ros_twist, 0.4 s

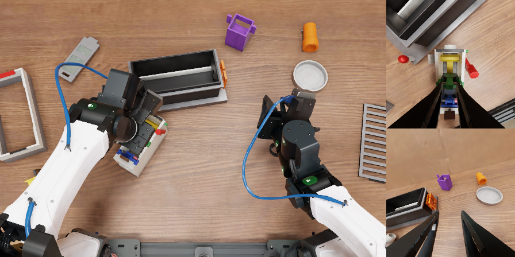R 341 -161 144, 92 9 -38, -1 -97 -25, 40. L 271 155 108, 18 -16 -97, -52 -85 4, 25. Camera 28 35 895, 31 -1 -95, 0 -100 1

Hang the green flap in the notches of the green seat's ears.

right_twist: {linear: {x: 0.000, y: 0.000, z: 0.000}, angular: {x: 0.00, y: 0.00, z: 0.00}}
right_gripper: {position: 0.039}
left_twist: {linear: {x: 0.064, y: 0.096, z: -0.010}, angular: {x: -0.03, y: 0.00, z: 0.01}}
left_gripper: {position: 0.065}
